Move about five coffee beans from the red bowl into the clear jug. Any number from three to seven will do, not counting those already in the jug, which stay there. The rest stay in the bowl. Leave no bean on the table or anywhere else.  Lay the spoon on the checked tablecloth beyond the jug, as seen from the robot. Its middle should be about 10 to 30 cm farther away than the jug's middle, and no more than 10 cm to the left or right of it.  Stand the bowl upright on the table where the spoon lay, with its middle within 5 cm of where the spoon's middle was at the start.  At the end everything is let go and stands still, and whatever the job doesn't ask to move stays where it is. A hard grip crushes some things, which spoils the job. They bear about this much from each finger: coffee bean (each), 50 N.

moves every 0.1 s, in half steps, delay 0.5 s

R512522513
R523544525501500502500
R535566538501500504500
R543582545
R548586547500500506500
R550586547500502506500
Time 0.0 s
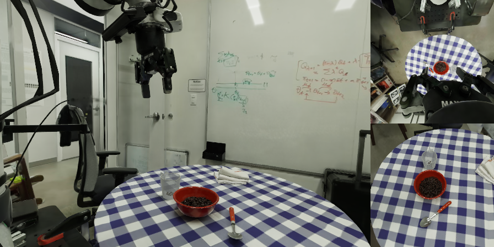C505 R481499378513599496429512570088e401411287

R552584548500502506500
R555580550500500506500
R557578553
R559578553502500506500
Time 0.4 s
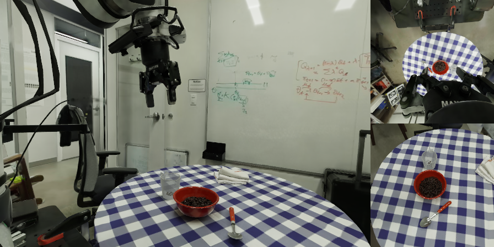C505 R484509383511599497429510569088e406408294

R561578552
R561580552500500506500
R561580552
R561580552499498504500
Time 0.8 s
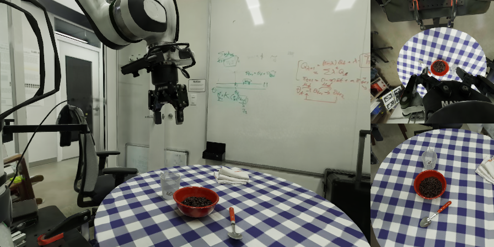C505 R489520388509600498428508569088e416405303

R564582553501496504500
R564584553
R563584552501496504500
R561586550
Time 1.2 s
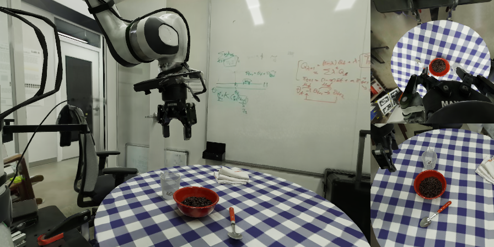C505 R494531395506600499429505570088e427405315

R558588549499496504500
R558588547
R555592543
R550592541501496502500
